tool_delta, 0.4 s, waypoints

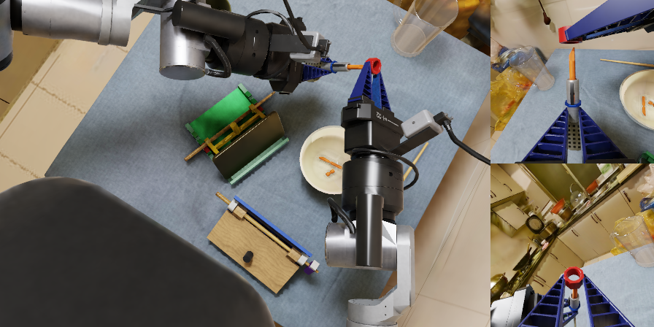R 207 666 267, 12 5 99, 75 65 -12, 25. L 147 733 300, 87 49 1, -13 26 -96, 16. Camera 904, 0 99 17, 100 0 0

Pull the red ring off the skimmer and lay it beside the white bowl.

R514462487464469515475 L500500500500500500484
